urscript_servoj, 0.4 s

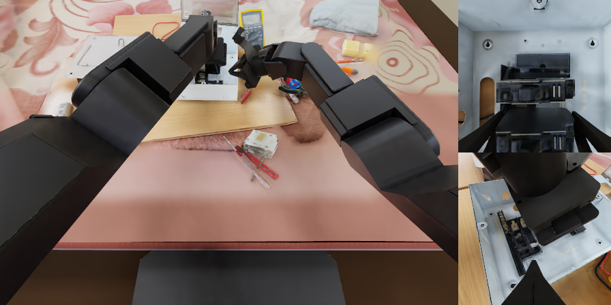R joints -50 6 32 -45 -17 47 25, 733 18 78, 41 73 -54, 90 -42 11, 0. L joints 62 2 -44 28 38 20 -57, 807 97 54, 45 2 -89, -1 -100 -3, 74. Torso joints 231. Base. Camera 218 27 489, 50 0 -87, 0 -100 0
servoj([-0.8777, 0.1001, 0.5582, -0.7877, -0.3029, 0.8132, 0.4406]) # right
rq_move(255) # right
servoj([1.0813, 0.0349, -0.7673, 0.4881, 0.6602, 0.3543, -0.9978]) # left
rq_move(66) # left
set_torso([0.231])
set_base([0.000, 0.000, 0.0000])

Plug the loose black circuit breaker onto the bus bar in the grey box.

servoj([-0.8495, 0.1092, 0.5661, -0.7742, -0.2978, 0.8117, 0.4471]) # right
servoj([1.0903, 0.0420, -0.7671, 0.4537, 0.6602, 0.3471, -1.0086]) # left
rq_move(28) # left
set_base([0.000, 0.000, -0.0002])
